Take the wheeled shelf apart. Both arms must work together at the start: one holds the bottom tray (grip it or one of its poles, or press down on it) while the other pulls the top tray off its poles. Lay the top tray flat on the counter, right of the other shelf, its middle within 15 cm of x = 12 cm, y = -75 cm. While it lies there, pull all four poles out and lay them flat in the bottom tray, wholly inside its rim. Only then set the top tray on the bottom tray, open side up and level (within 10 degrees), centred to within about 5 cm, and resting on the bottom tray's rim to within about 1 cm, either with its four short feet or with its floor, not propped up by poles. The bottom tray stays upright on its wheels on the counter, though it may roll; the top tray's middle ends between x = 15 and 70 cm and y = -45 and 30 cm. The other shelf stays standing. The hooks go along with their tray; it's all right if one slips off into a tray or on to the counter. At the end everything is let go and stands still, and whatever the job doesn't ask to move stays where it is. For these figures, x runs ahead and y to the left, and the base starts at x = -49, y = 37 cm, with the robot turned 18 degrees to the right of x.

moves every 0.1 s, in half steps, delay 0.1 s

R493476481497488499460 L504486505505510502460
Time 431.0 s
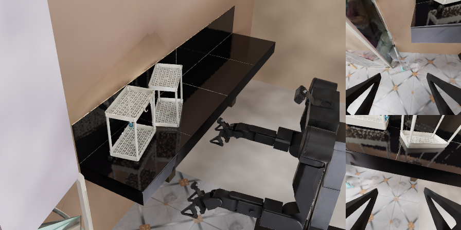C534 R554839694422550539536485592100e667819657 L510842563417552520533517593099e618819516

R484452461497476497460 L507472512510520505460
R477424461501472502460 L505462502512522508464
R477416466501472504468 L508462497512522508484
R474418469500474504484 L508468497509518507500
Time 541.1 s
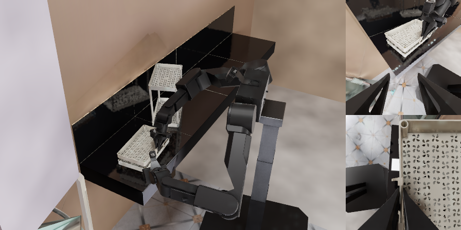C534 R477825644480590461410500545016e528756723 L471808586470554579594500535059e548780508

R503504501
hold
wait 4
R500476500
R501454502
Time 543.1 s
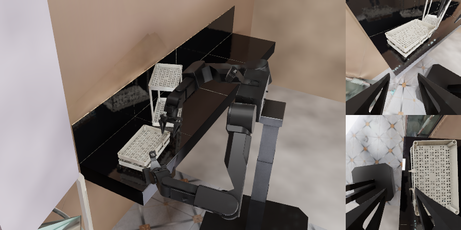C534 R491801644482590461411501545060e533749733 L471808586470554579594500535059e548780508

R502492506
R499492504
R499494503
R499496503
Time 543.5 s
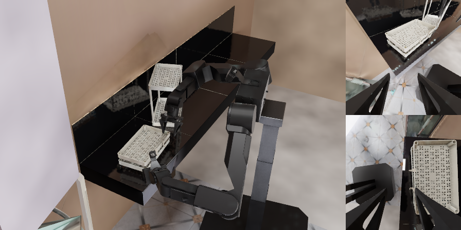C534 R491800644481590461411501545060e534749734 L471808586470554579594500535059e548780508

R498498501
hold
hold
hold
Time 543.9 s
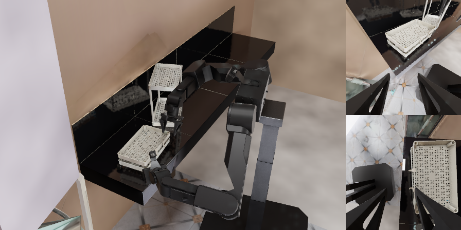C534 R491800644481590461411501545060e534748734 L471808586470554579594500535059e548780508

hold
hold
hold
hold
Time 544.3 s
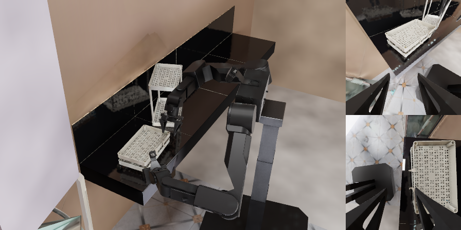C534 R491800644481590461411501545060e534748734 L471808586470554579594500535059e548780508

hold
hold
hold
hold
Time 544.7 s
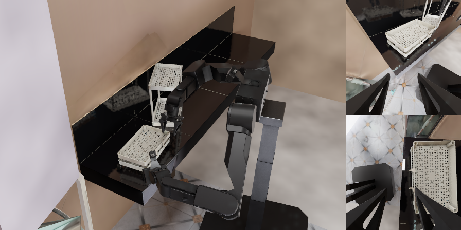C534 R491800644481590461411501545060e534748734 L471808586470554579594500535059e548780508

done
